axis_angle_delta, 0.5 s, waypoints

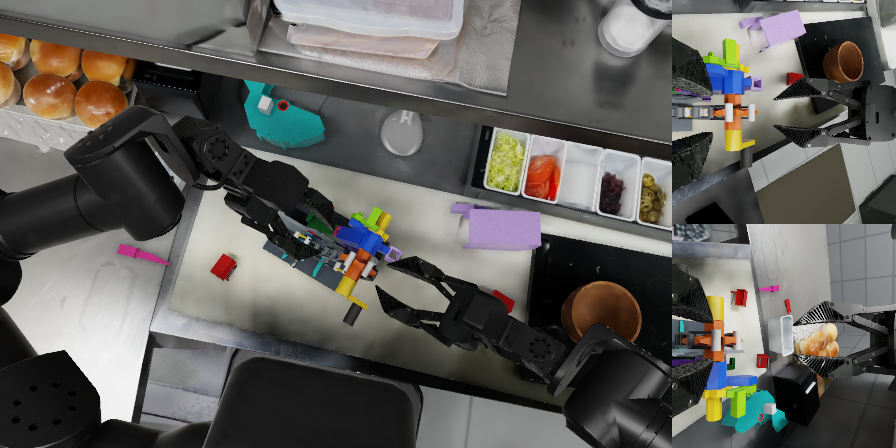R 288 -58 271, 28 85 -45, 96 -29 5, 35. L 318 51 312, -15 -63 -76, -96 29 -5, 36. Camera 153 -9 1110, 23 6 -97, 23 -97 0

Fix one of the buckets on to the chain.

right position: -0.4 -0.9 0.4; rotation: -0.42 0.64 0.64 1.0; gripper: 3.6
left position: 0.0 0.2 0.0; rotation: 0.35 0.91 0.23 0.3; gripper: 3.6
